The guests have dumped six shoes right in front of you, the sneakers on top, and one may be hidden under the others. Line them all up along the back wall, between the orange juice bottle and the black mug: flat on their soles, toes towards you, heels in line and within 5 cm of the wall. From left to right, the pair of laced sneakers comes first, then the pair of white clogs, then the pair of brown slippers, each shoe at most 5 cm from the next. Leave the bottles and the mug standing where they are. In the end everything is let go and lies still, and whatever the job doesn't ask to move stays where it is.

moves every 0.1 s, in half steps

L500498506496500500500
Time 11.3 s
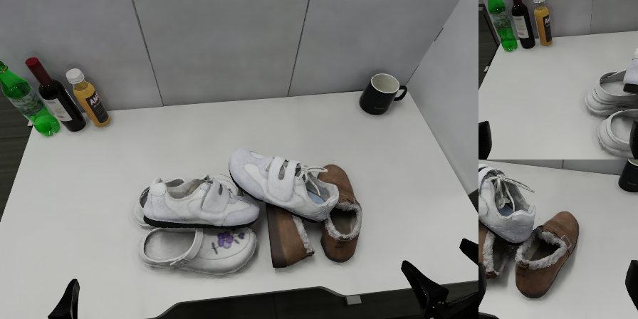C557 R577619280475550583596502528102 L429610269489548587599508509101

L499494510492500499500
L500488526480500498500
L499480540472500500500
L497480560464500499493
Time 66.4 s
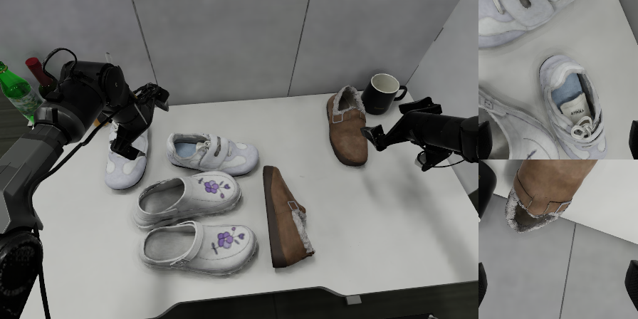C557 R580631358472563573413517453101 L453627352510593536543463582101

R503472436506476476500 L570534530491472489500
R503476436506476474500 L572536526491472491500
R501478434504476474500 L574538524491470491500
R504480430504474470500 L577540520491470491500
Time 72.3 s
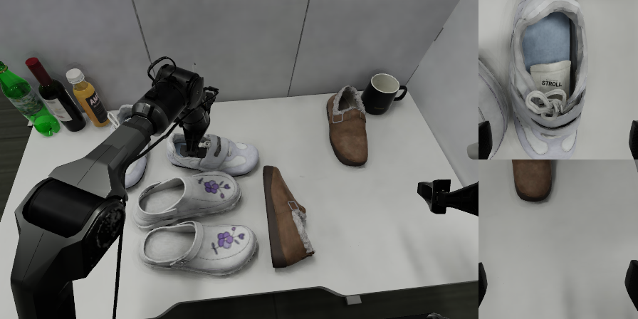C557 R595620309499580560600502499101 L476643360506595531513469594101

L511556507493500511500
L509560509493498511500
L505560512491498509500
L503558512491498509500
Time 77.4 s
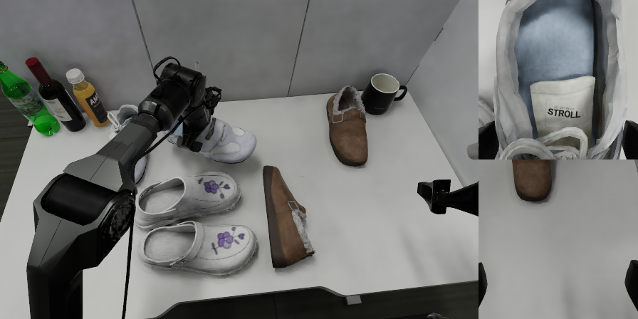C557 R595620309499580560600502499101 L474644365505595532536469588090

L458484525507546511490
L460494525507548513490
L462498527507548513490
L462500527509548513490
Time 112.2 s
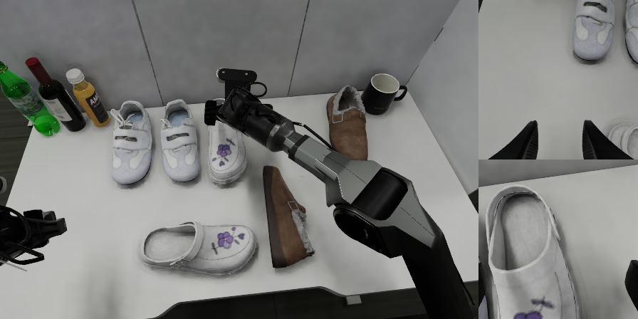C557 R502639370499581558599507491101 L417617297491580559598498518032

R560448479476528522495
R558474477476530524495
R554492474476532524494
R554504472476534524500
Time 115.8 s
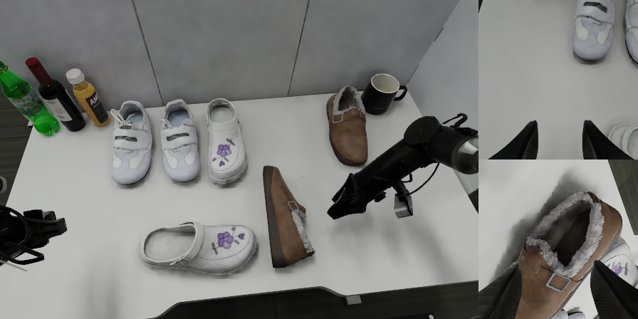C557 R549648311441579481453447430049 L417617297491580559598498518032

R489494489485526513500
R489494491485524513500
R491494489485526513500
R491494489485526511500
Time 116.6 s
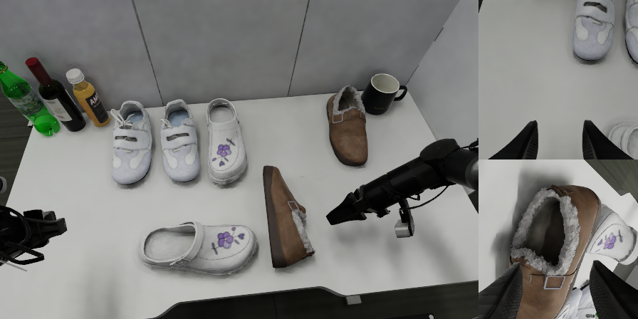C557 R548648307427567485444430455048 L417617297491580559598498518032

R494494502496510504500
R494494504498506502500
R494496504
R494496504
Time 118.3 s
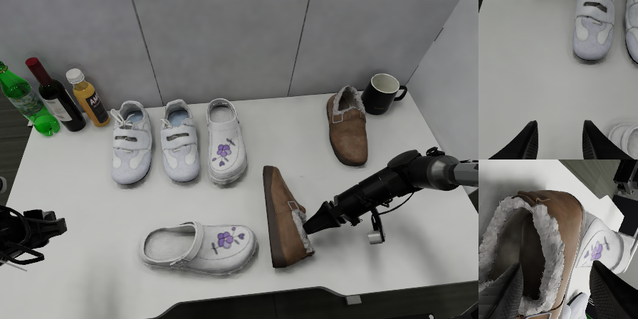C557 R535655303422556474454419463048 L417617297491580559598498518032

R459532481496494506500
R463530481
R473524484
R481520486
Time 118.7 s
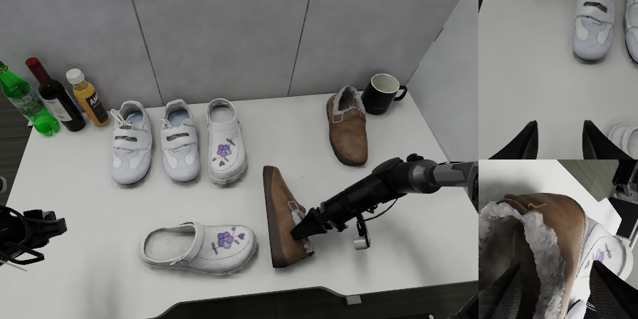C557 R529658302421555472456418463048 L417617297491580559598498518032

R491514489
R497510492
R499508492498498500460
R499508492498498500460
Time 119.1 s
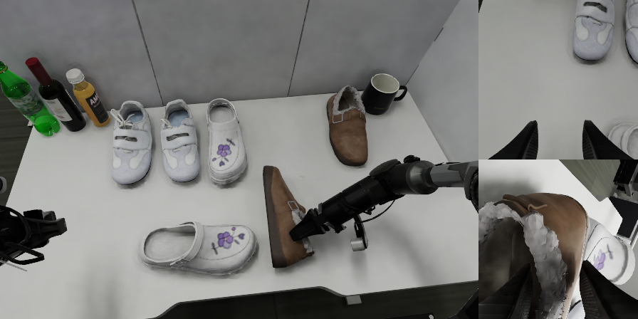C557 R528658301421554472457418463028 L417617297491580559598498518032

R501506492498498500468
R504512496498498498480
R506516496500498496481
R506514496500498496481
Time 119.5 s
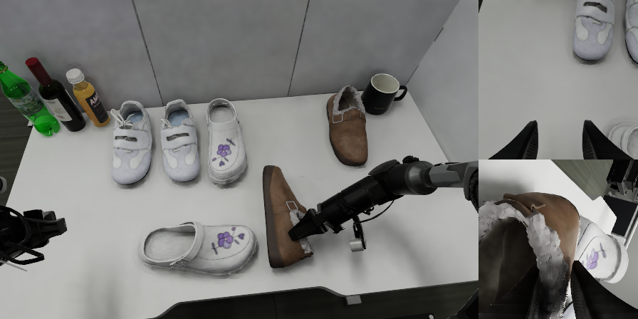C557 R527657301420552472458417464021 L417617297491580559598498518032

R506514498
R506502498
R506492498
R506470498
R506448496
R504444498504498496482
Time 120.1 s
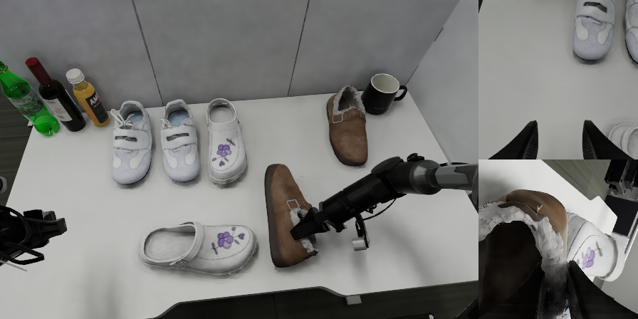C557 R528654300421555472455417466014 L417617297491580559598498518032

R502448500506498498487
R500458500506498502488
R494464502504498506488
R494470502503496508488
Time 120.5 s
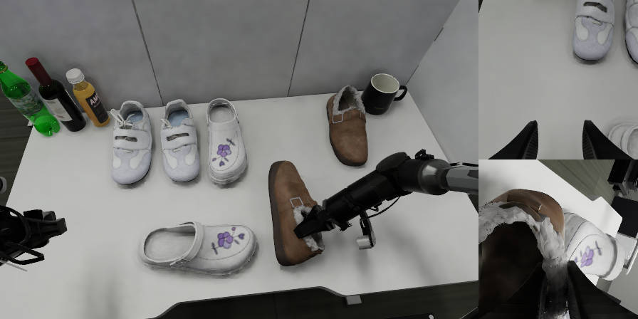C557 R529652300423558473452419465013 L417617297491580559598498518032

R494472502503496508490
R492472501503496508490
R492472501503496508490
R494476500502496506490
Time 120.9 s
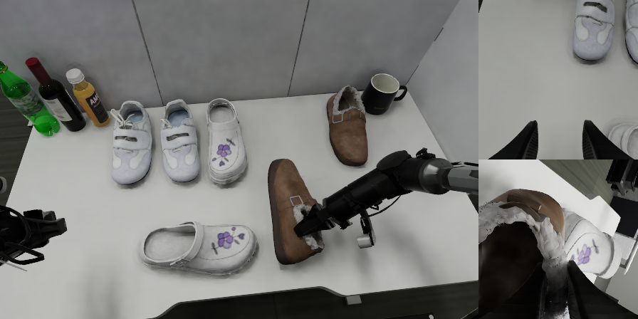C557 R529651301422557473454419464013 L417617297491580559598498518032

R496482498500498506490
R496490498
R498496500
hold
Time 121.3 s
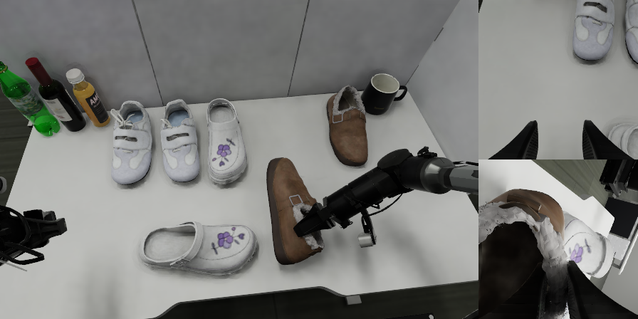C557 R529649300422555472455418463013 L417617297491580559598498518032

hold
R500500506504498500490
R501500508508494501490
R503500518516488499490
R504500522524482500490
R508502529532476499490
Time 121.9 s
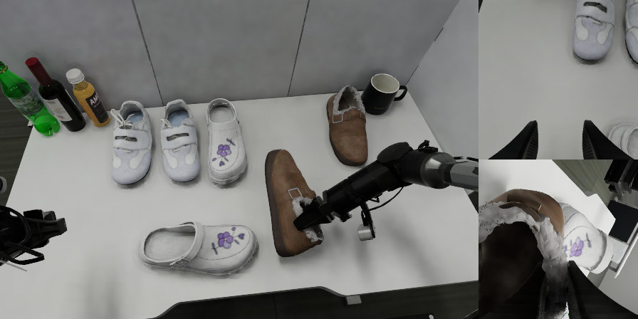C557 R529648304423557474458422454013 L417617297491580559598498518032

R509506533536472499490
R509506537538468497490
R509506539540468497490
R511506539541466495490
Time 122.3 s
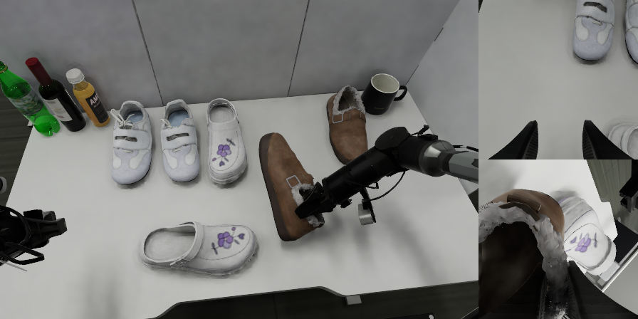C557 R530647310427563475466434432013 L417617297491580559598498518032

R511506541541466495490
R511506543539466495490
R510504545539466495490
R512504547541466493490
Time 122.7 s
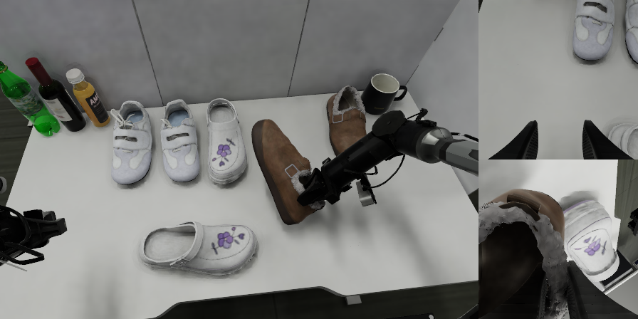C557 R532646317432570477479451415013 L417617297491580559598498518032

R512504549541466493490
R512508553541466493490
R512510555539466491490
R513514559539466491490
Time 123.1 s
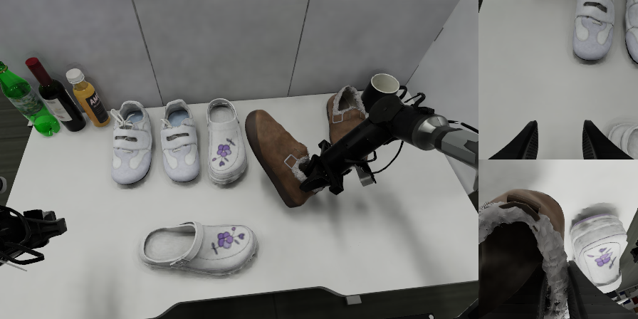C557 R534646325438576480494471405013 L417617297491580559598498518032

R513514561539464491490
R515516563539464491490
R515516563539464489490
R515514563539464489490
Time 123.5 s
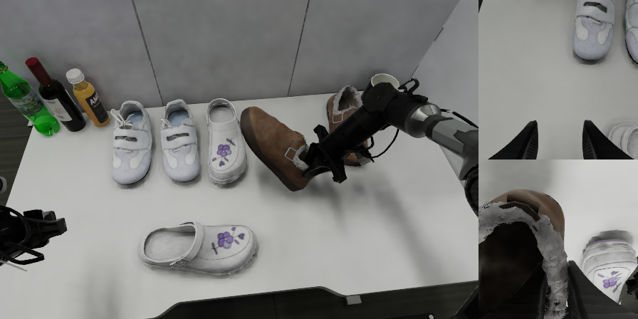C557 R537648334445582484513490401013 L417617297491580559598498518032

R515514565539464489490
R514512569539464487490
R514510569539464487490
R514510569539462487490
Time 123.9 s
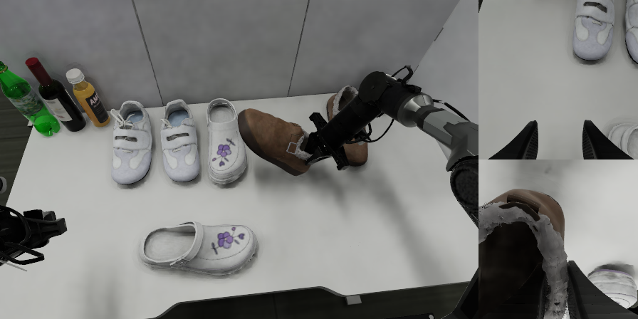C557 R540650343452587490532507406013 L417617297491580559598498518032

R514508569537462487490
R513508567537462487490
R513508565537462487490
R511506563535462485490
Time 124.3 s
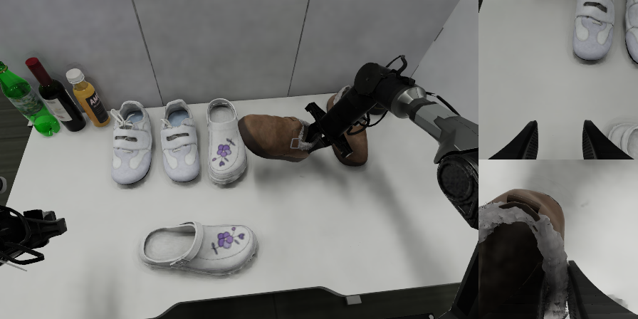C557 R542651352459591495552519417013 L417617297491580559598498518032

R511506565535460485490
R511504565535460485490
R513504563535460485490
R513502561535460485490
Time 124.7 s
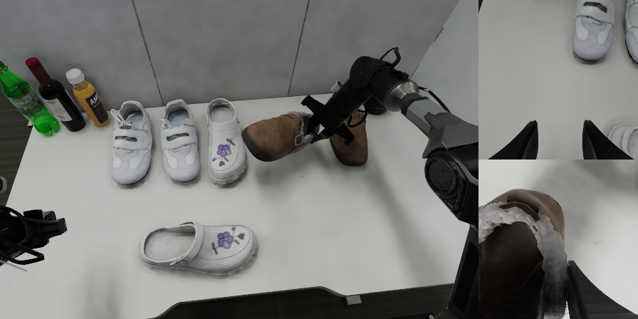C557 R545652360466594501571527435013 L417617297491580559598498518032

R513500563536460483490
R513500565534462483490
R511498567534462481490
R511498567534462481490
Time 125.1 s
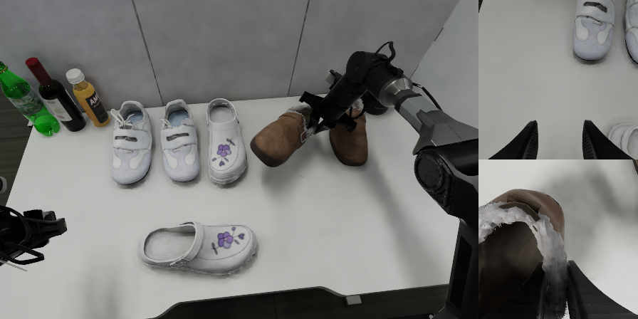C557 R548652369473596508585528456013 L417617297491580559598498518032

R513498567534462479490
R515498567534462479490
R514498569534462477490
R514496573534462477490
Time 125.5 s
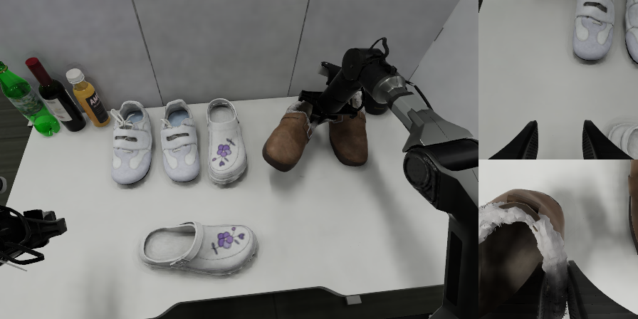C557 R551653377481597515595522479013 L417617297491580559598498518032

R514494575534462475490
R514492575534464475490
R516492572534464473490
R516490572534464471490
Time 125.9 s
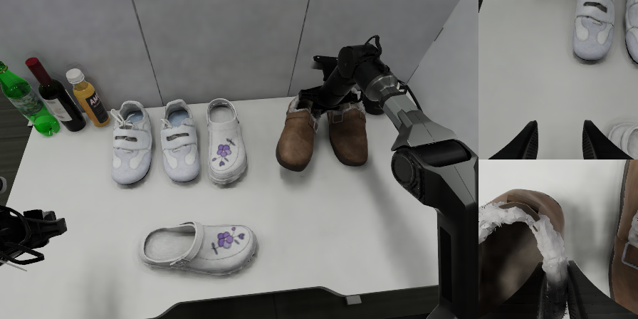C557 R554654386489596524599511502013 L417617297491580559598498518032

R516488572534464471490
R514488571532464471490
R512486569532464471490
R511498561528470474490
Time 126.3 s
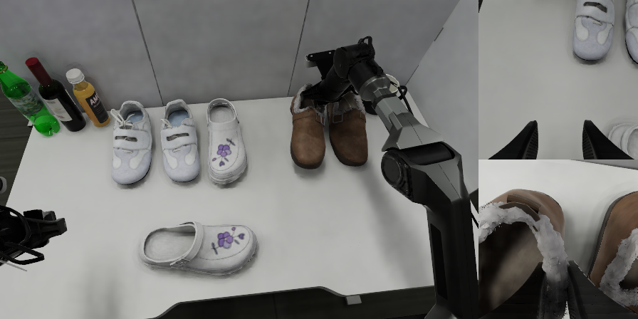C557 R557654394497594533597495522013 L417617297491580559598498518032

R508510553526476478490
R502518544521484486490
R499522536517490491490
R496522530514494495490
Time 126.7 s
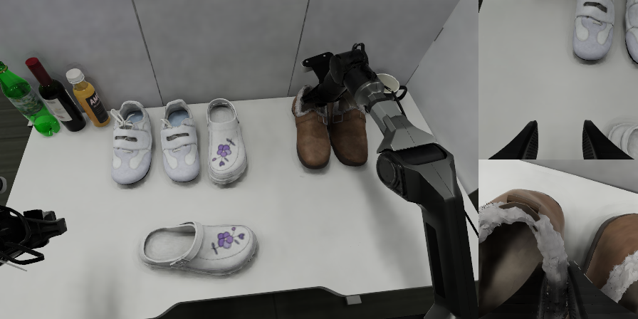C557 R559659398501593538595487530013 L417617297491580559598498518032

R496516526512496497490
R496510526512496497490
R496506524512496497490
R496504526514496499490
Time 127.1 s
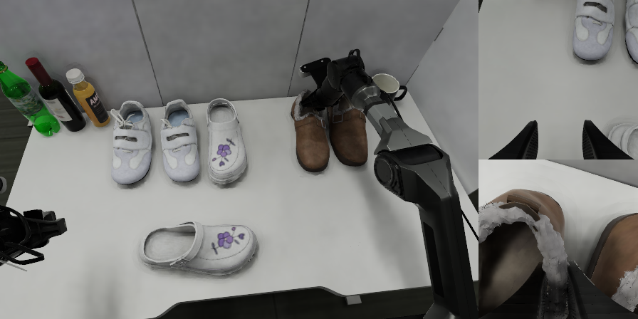C557 R559663398501593537594487530013 L417617297491580559598498518032

R496502528514498499490
R496504528514498499490
R496506528514498499490
R496506528514496499490
R496506528514496499490
R496506528514496499490
R496504528514498499490
R496504528514498499490
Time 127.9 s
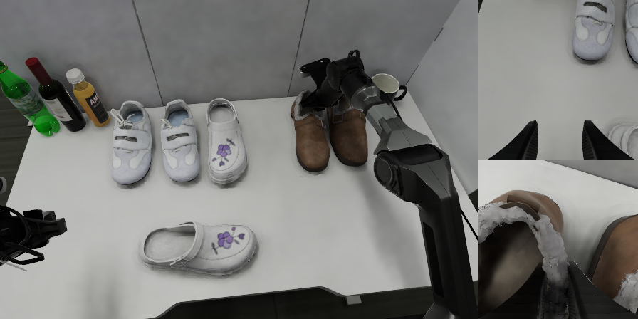C557 R558663399501593538594487531013 L417617297491580559598498518032

R496502526514498499490
R498500522512498499490
R499500518510498499490
R499500514506498500490
